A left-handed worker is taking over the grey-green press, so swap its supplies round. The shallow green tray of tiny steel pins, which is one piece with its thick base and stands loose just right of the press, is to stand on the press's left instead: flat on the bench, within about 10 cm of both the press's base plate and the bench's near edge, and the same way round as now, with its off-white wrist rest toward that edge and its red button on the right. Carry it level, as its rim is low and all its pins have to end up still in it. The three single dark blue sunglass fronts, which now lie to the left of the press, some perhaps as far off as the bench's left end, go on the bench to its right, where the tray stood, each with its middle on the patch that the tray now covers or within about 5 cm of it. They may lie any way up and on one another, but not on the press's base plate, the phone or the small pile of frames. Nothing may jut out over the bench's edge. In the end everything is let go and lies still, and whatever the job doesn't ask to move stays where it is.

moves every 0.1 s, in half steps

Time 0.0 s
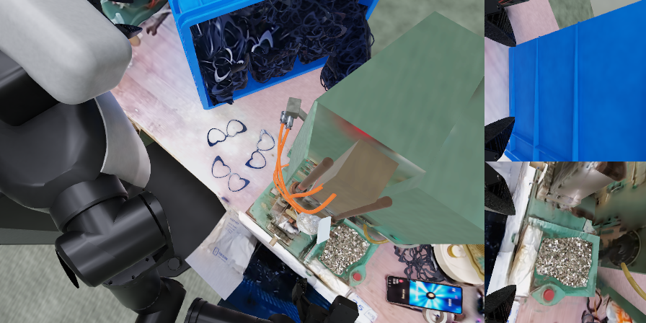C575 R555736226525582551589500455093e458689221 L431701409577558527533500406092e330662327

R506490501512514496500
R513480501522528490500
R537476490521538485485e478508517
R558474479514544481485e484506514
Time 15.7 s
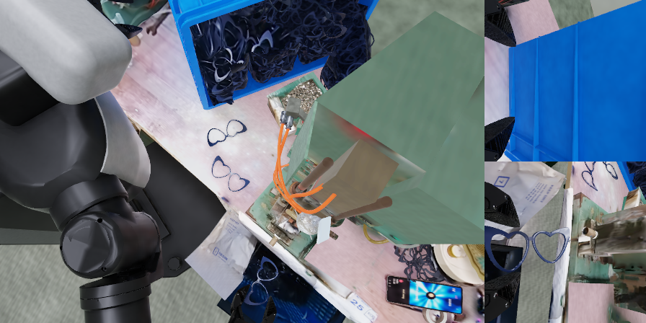C575 R517753219533566568588504453063e468636180 L431701409577558527533500406092e330662327

R652490472493498493490
R653486504497504493490
R651486519499508497490e542520517
R648484536501512498490
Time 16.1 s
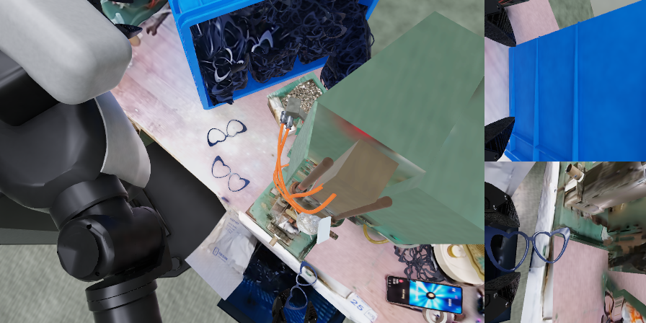C575 R546753217536568564586502449063e477640183 L431701409577558527533500406092e330662327

R654480544502516497490
R647484556504518498490
R640488559504520498490
R634496565504518498490
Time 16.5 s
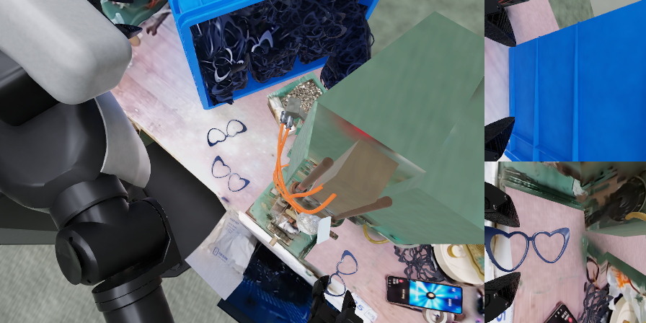C575 R573753226543569558578503438063e486646189 L431701409577558527533500406092e330662327

R629504566504518498490
R599522557504512498490
R573534546505508496490e525582570
R538538526504504498490e513564558
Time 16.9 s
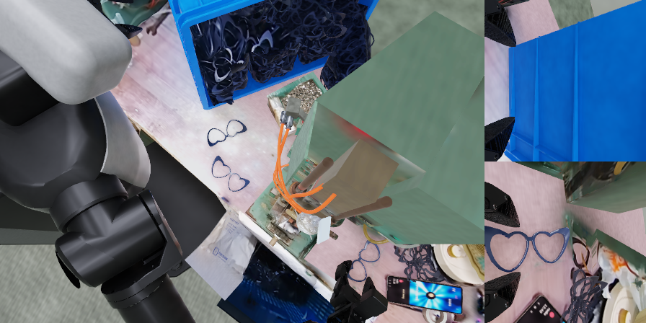C575 R589760235548568555573504432063e491661200 L431701409577558527533500406092e330662327

R520528517
R514510504501502498515
R507500504501502498515
R503496502501500498512
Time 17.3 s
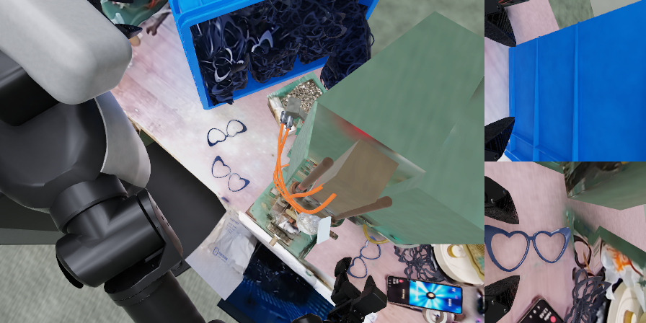C575 R591763236549568555573504432074e492665205 L431701409577558527533500406092e330662327

R503496502501500498505
R503496502
R503496502
R503496502
R502496501
hold
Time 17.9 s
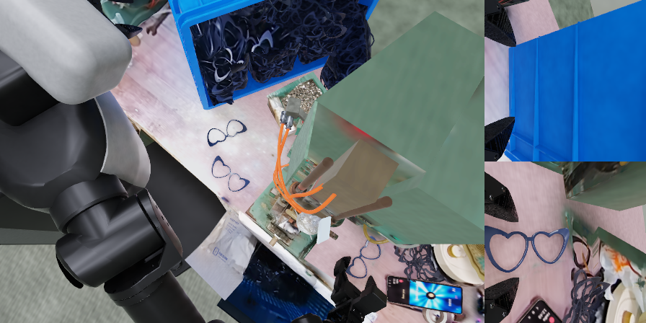C575 R591763236549567556573504432077e492664204 L431701409577558527533500406092e330662327

hold
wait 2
R482472487500496500500
R464444475498494499500
R427438473493480496500
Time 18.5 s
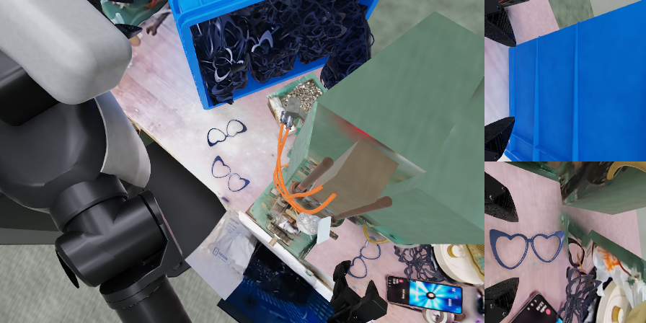C575 R587754234548566557575502434077e489657197 L431701409577558527533500406092e330662327

R394448485492464495500
R365466489490452494500
R353472493489446491500
R346484498489444488500e468448468
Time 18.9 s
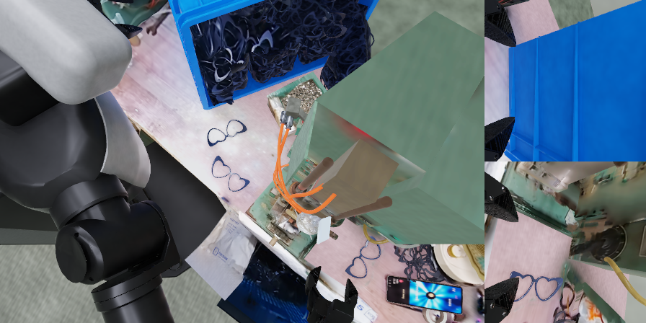C575 R562744234532566568593490465077e485639186 L431701409577558527533500406092e330662327

R348486502490444486500e456466472
R357482510493448484500
R363484519492448483500
R363490530493450481500
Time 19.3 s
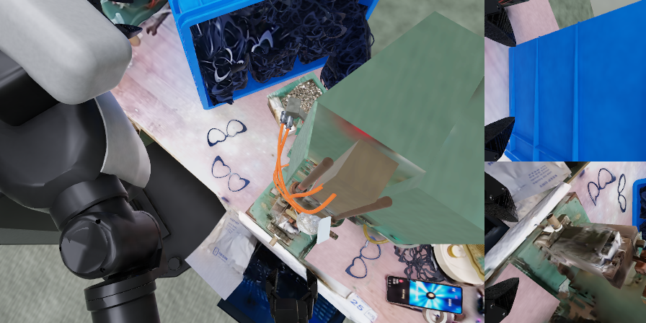C575 R532741237512568573597477505077e476633182 L431701409577558527533500406092e330662327

R367490540494452480500e434488480
R376498559494458480505e422496482
R391504573494464475505
R403512595493474474505
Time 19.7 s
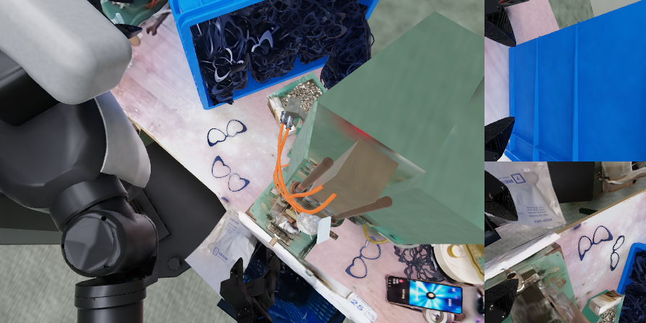C575 R507743249503572570586462535080e463632178 L431701409577558527533500406092e330662327

R413522606490484475500
R423524624488490481500
R436528632485494486500e465558511
R453522643480494494500e495590523
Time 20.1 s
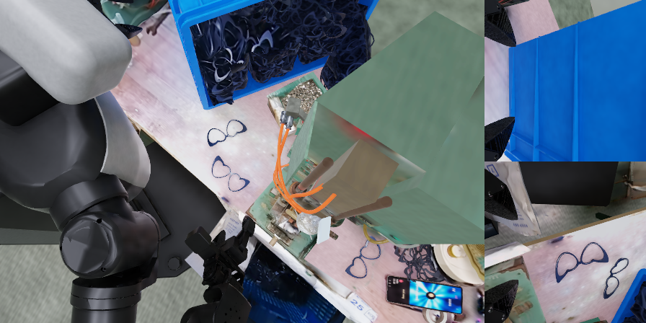C575 R494751271509581558578458546082e456640180 L431701409577558527533500406092e330662327

R468518650476498501500
R489504639474492507500
R494496626473488516500
R513490600477490514500
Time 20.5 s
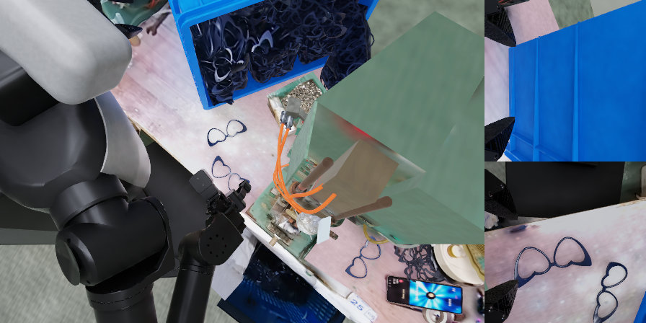C575 R492754294499593538578477558082e465665192 L431701409577558527533500406092e330662327

R515486582482490514500
R511494542489494507500
R510496522
hold
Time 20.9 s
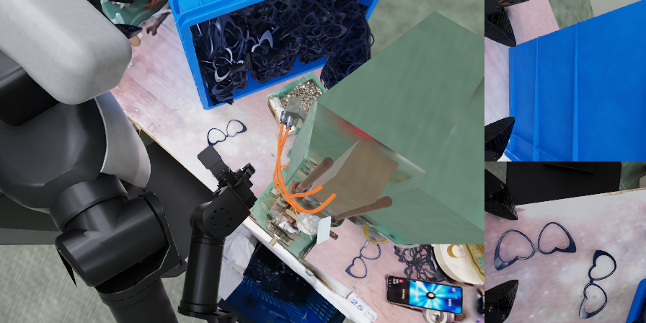C575 R494752302494595532577484562082e471675203 L431701409577558527533500406092e330662327

hold
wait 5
R498516499
R494532499499502502500
R493540500
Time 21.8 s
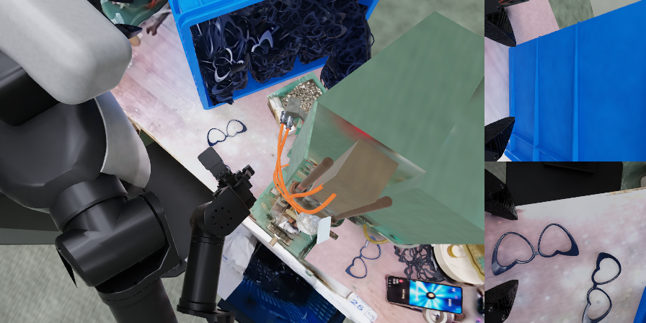C575 R493757301494595531578485561082e471676204 L431701409577558527533500406092e330662327

R494540501
R499530502
R500522500
R499510502500500500469
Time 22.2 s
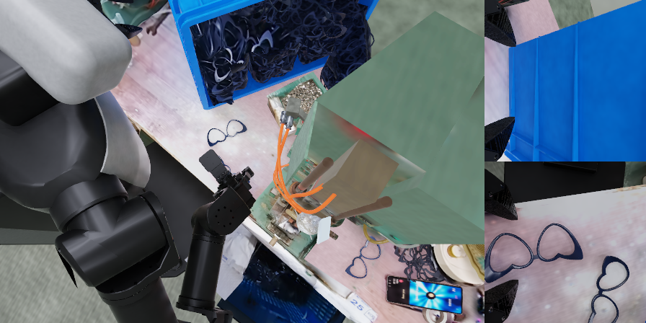C575 R493763301494595531578486561080e470677205 L431701409577558527533500406092e330662327

R497504501500500500469
R499500502500500500475
R500500500500500500487
R502500501500500500487
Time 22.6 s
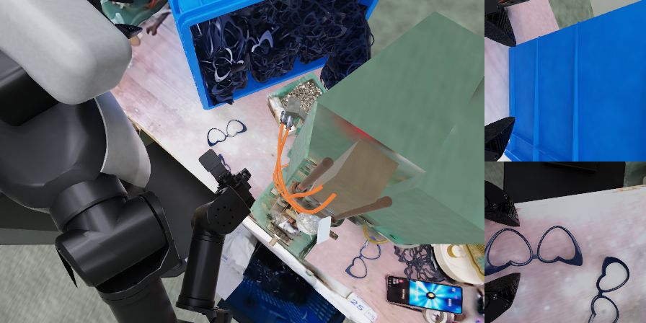C575 R493763301494595531578486561065e469676204 L431701409577558527533500406092e330662327

R500500500500500500487
R504466490
R506434480
R509436440503510495490
R505454402503518495490
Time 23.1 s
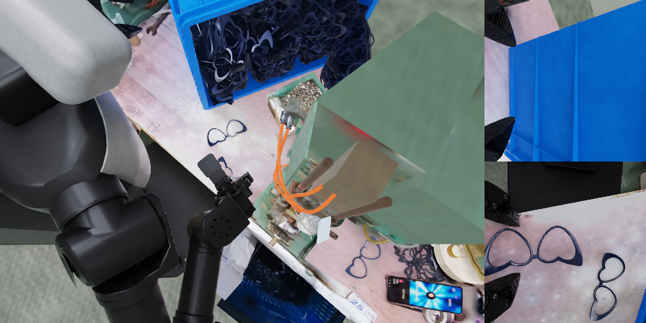C575 R494752293497594533580483557065e468668196 L431701409577558527533500406092e330662327

R490482369499522497490
R488494361501526494490
R488504349499528497490
R493508345497530501490e384400463
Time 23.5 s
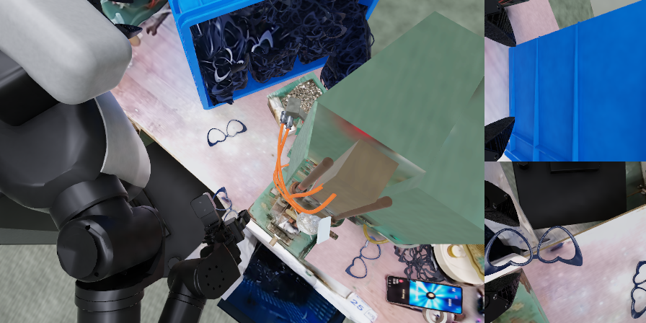C575 R492751267505593535589479541065e453646182 L431701409577558527533500406092e330662327

R513510343493534503490e394424485
R526510344494536506490
R554502357495534508490
R568500361494536513490
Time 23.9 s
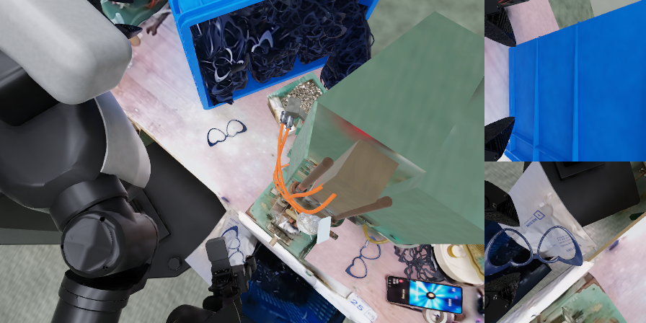C575 R498752238507595531598487518065e439636180 L431701409577558527533500406092e330662327

R593494381499536513490
R606492391499536516490
R627486417500538514490e553552505
R639484436501540510490e567558509
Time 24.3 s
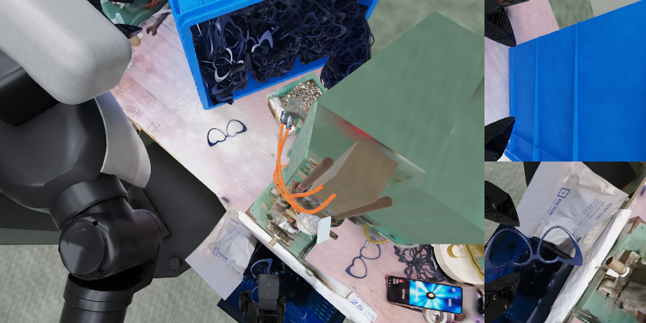C575 R518752218502596530600501490065e447642181 L431701409577558527533500406092e330662327

R650484476503542502490
R651484500501546498490
R641488539498546492490
R633492559494544487490
